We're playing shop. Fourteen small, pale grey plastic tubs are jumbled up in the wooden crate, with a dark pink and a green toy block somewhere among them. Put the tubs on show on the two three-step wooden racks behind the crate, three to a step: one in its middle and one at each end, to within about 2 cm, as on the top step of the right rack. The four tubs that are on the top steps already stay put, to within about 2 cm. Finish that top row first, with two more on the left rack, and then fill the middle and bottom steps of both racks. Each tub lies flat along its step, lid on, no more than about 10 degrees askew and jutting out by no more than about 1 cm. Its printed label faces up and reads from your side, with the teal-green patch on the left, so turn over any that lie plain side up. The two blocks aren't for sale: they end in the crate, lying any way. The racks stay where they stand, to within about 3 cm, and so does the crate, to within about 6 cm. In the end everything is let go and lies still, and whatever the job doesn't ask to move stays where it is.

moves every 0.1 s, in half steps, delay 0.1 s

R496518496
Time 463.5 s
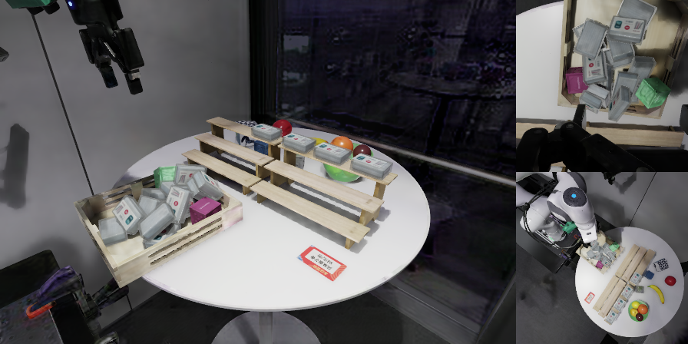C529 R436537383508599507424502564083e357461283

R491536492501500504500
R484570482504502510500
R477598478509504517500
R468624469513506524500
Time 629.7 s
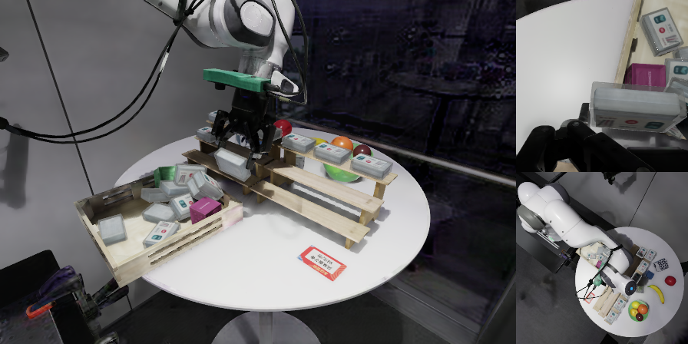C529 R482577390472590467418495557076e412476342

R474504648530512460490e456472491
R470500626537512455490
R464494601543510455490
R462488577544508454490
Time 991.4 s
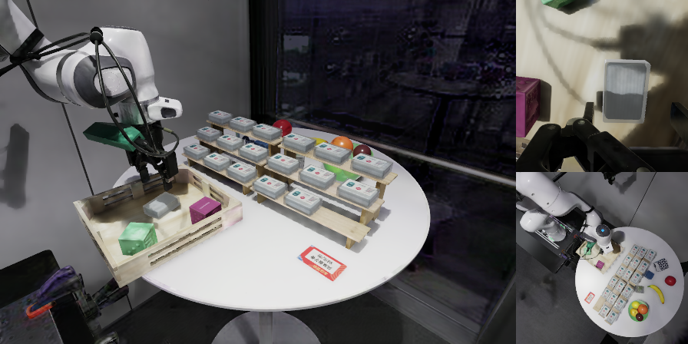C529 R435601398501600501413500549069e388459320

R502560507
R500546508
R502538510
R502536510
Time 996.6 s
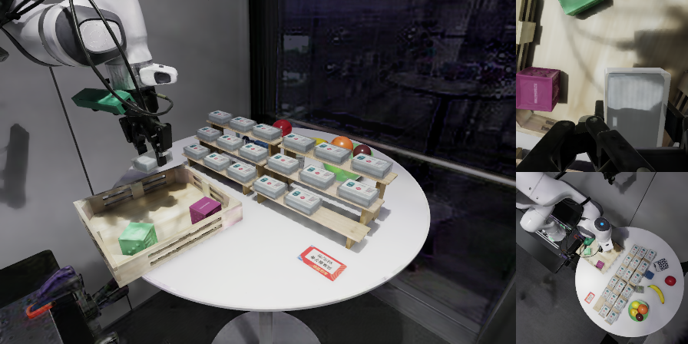C529 R436580397502600500414501552052e378456309

R492502514
R496504510
R499508507
R501510504
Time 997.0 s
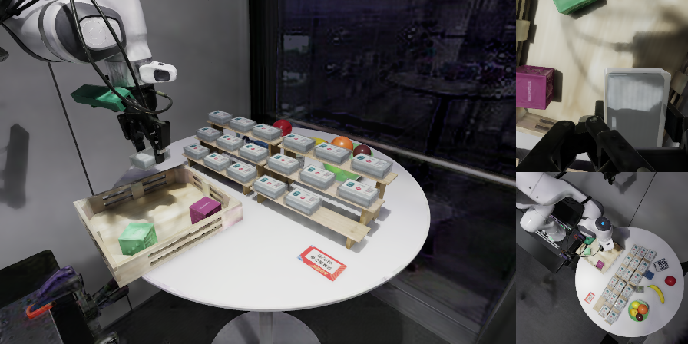C529 R435579398501600500414500551052e378457309

R503510503
R503506503
R503502503
hold
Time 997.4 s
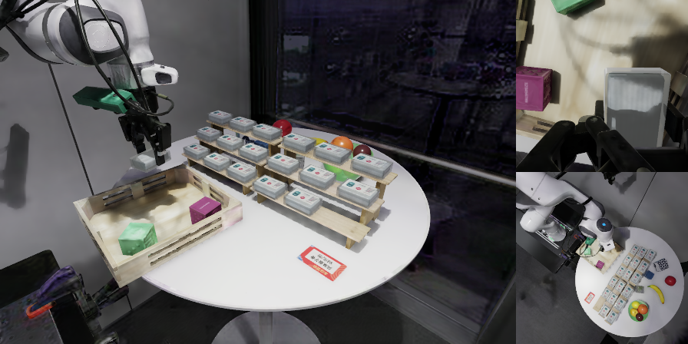C529 R435581399500600500414500551052e379457310

hold
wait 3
R517504486501496499490
R531510474501494499490
R563520449501484499490
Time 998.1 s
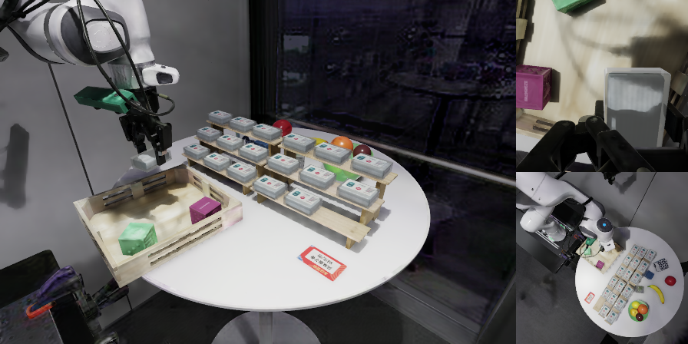C529 R435580399500600500413500550052e380457310

R589528428501476499490
R613538406501462499490
R625542393500452497490
R625544393499444499490
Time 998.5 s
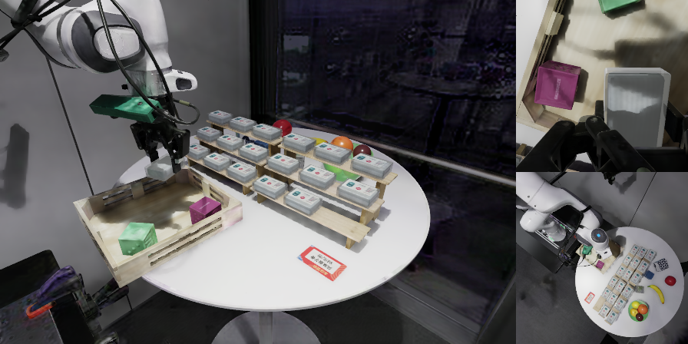C529 R450583388499600501406498535052e383457310

R620542399497440497490
R611540407497440497490
R607536415499440496490
R605534423499442496490
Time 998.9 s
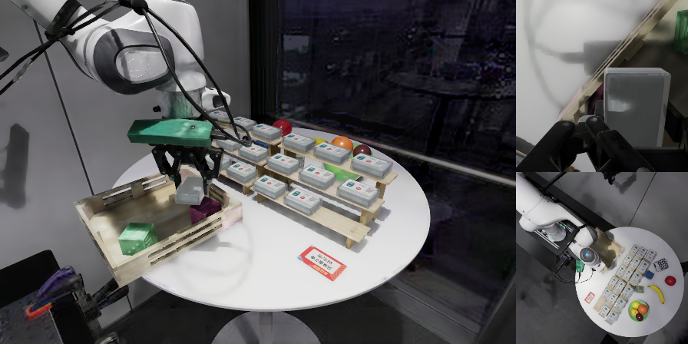C529 R466588373498600502400498505052e389458311

R602534426497444497490
R595536433497448497490
R591538437497452497490
R584544445499458499490
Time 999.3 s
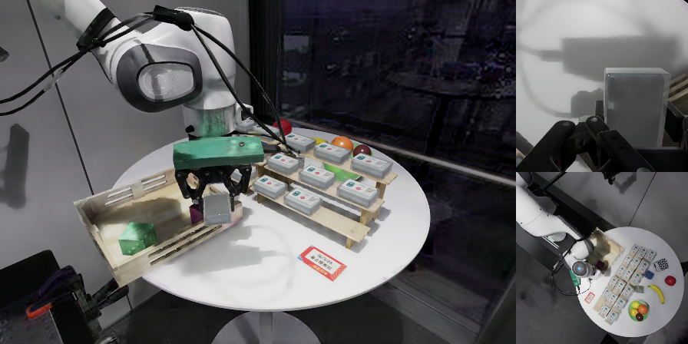C529 R480592362499600501403499477052e396459313

R578548448499462499490
R571552455500468500490
R564556459500472500490
R555558466500478500490
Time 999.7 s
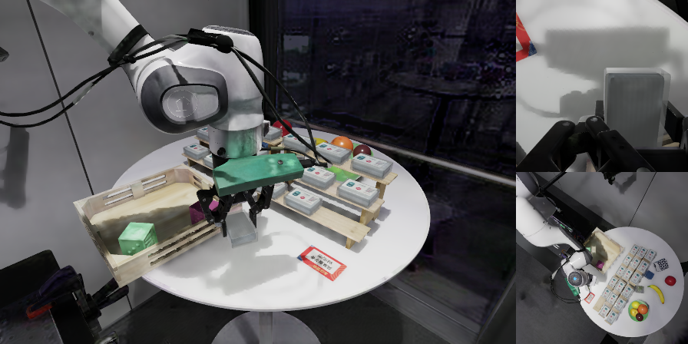C529 R489598355499600500408499461052e403462316

R546560472500482500490
R536558480500486500490
R528556485501488499490
R521550493501492499490
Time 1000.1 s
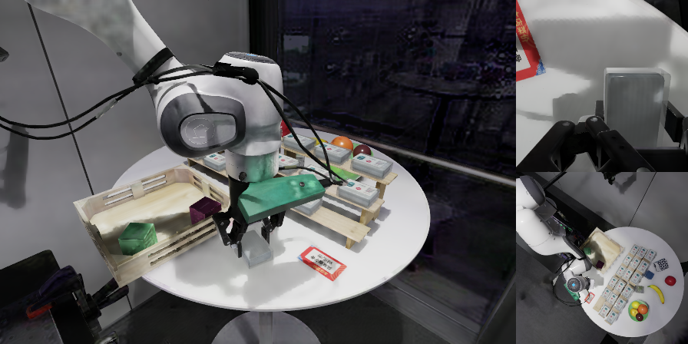C529 R495606351499600500412499453052e411465319

R514546497
R508538500
R506532503
R506520503
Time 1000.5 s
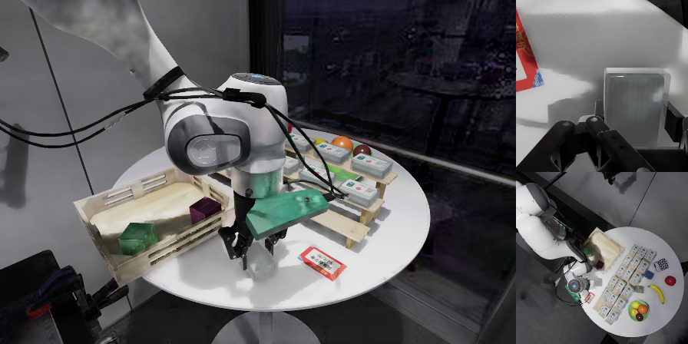C529 R497612350499600499413499450052e415468322

R504512501
R504506501
R504504501
R504504501
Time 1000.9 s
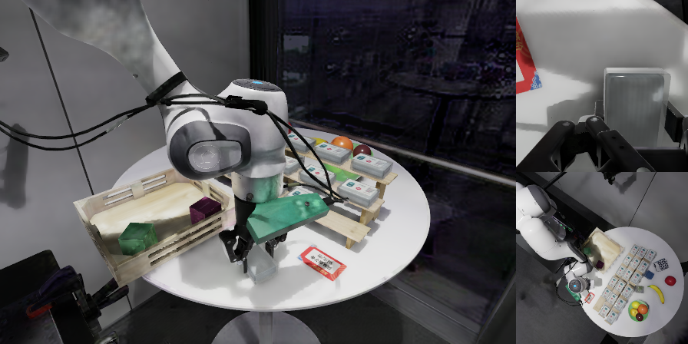C529 R497614350499600499413499450052e416469322

R503504503
R503504500
hold
hold
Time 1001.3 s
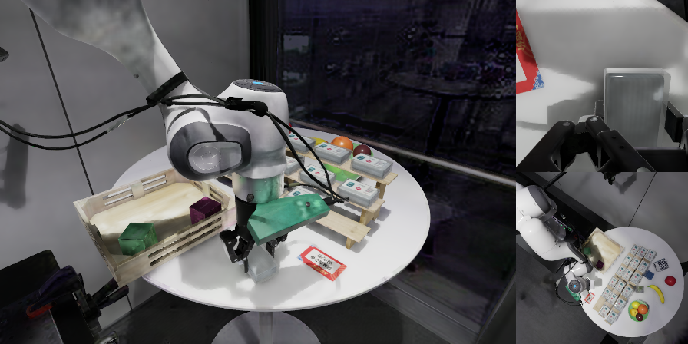C529 R497614350499600500413499450052e416469322

hold
hold
hold
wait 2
R500498500500502500531
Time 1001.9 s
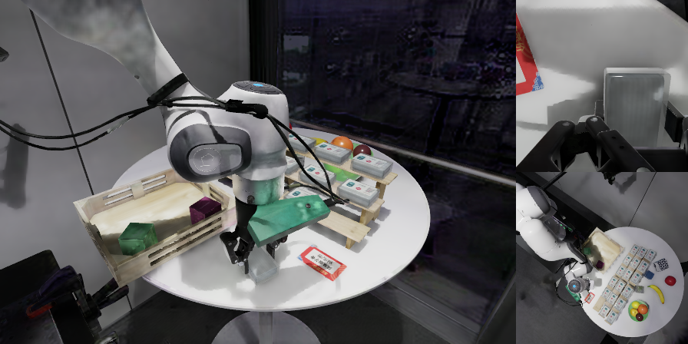C529 R497614350499600500413500450052e417469322

R500498500500502500531
R500498500500500500531
R500498500500500500524
R500498500500500500513
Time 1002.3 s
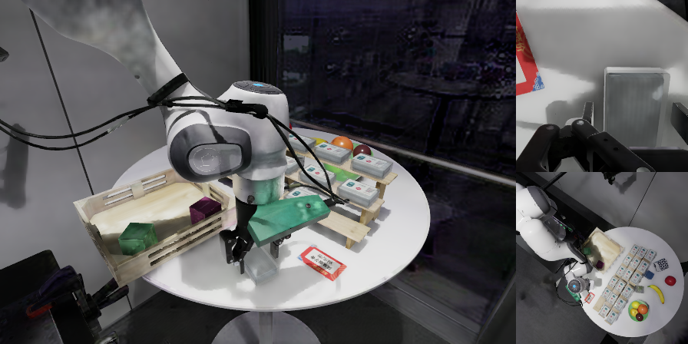C529 R497614350499600500413500450082e417469322

R497500500
R497500500
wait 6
R493482499
R489466497
R491454497497508503500
R493442499494516506500
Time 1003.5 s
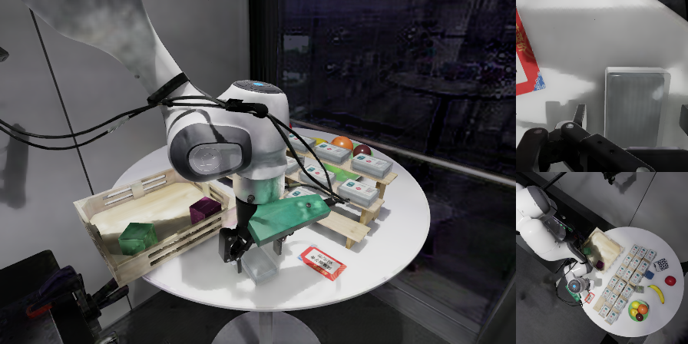C529 R498613350500600501413500451083e416469322

R494438497489540514500
R500438497481560520500
R511446497469584526500
R521456498459598528500
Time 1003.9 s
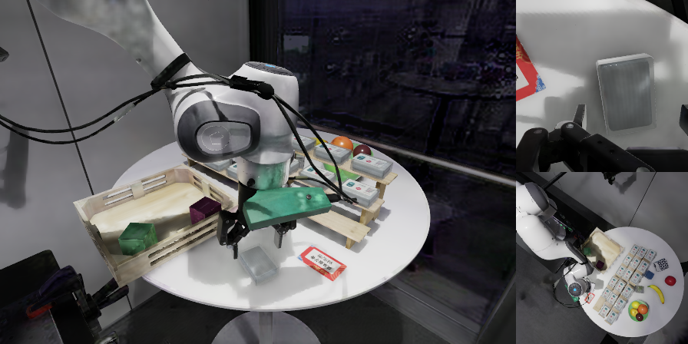C529 R496607351492600499405492469083e415468321

R533470501448606528500
R542486499441608527500
R551498499430608524500
R555504498424606521500
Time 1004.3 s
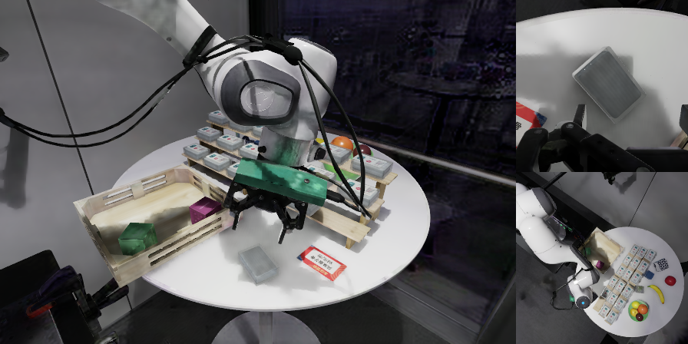C529 R497600353472596490406475525083e419472326

R557502499423596517500
R557500502424586513500
R548500502435570507500
R541500503445556505500
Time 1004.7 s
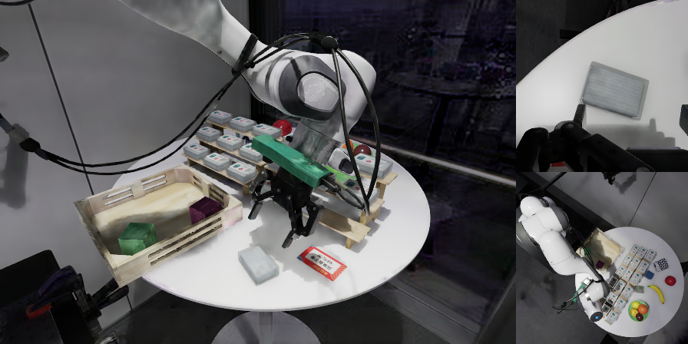C529 R501599354454586477433484573083e430486335

R525508497460538501500
R513512490472524501500
R505508489482514499500
R501500487487508499500
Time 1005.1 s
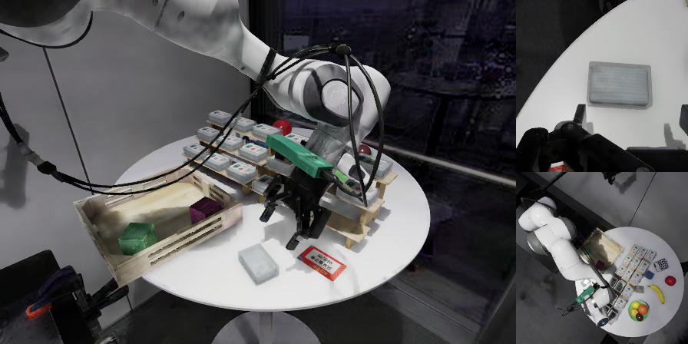C529 R504602355448581472447495585083e436496339

R503490489490506499500
R503488491490506499500
R503488491490506499500
R503488491490506499500
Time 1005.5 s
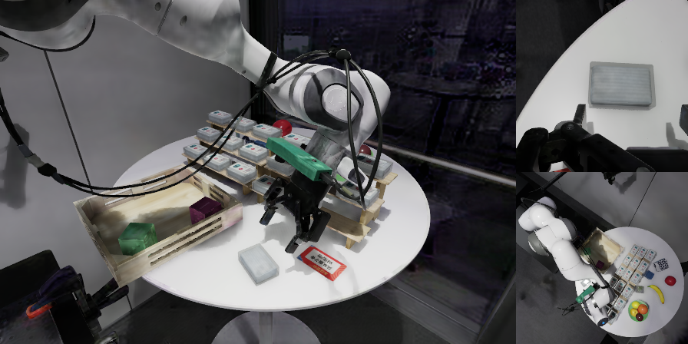C529 R504603354447580472449497586083e437497339

R503490494493504499500
R504494496
hold
R501502499
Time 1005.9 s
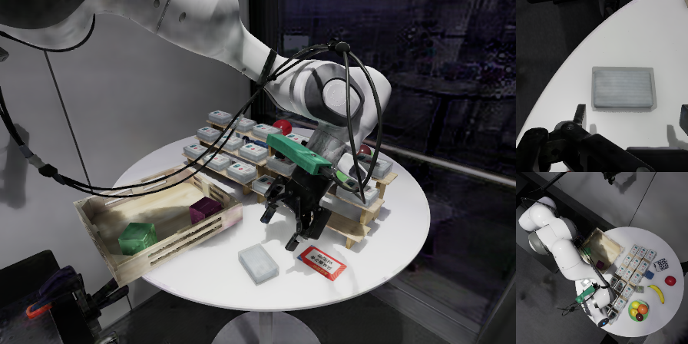C529 R504601354447580470450499587083e436497340

R501504499
R501504499
hold
hold
